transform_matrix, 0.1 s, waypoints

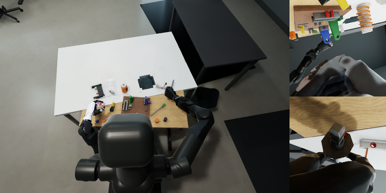R 595 -296 51, 65 -36 -67, 35 92 -15, 10, tips -22 110 162, -23 142 179, -27 98 112, -46 102 113, -63 103 107. L 431 237 157, 42 -88 -23, 90 36 24, 32, tips 47 108 158, 50 163 163, 42 111 102, 62 113 95, 77 117 89. Camera -27 -37 1125, 47 -3 -88, -4 -100 2
right matrix: -0.675 0.354 0.647 0.595 0.138 0.922 -0.361 -0.296 -0.725 -0.154 -0.672 0.051; gripper: 0.010; thumb: -0.022 0.110 0.162; index: -0.023 0.142 0.179; middle: -0.027 0.098 0.112; ring: -0.046 0.102 0.113; little: -0.063 0.103 0.107
left matrix: 0.128 0.900 0.416 0.431 0.302 0.364 -0.881 0.237 -0.945 0.238 -0.225 0.157; gripper: 0.032; thumb: 0.047 0.108 0.158; index: 0.050 0.163 0.163; middle: 0.042 0.111 0.102; ring: 0.062 0.113 0.095; little: 0.077 0.117 0.089

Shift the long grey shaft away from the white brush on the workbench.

right matrix: -0.590 0.477 0.651 0.589 0.344 0.879 -0.331 -0.285 -0.730 0.029 -0.683 0.046; gripper: 0.000
left matrix: 0.129 0.900 0.417 0.431 0.301 0.365 -0.881 0.237 -0.945 0.239 -0.224 0.158; gripper: 0.037; thumb: 0.047 0.109 0.158
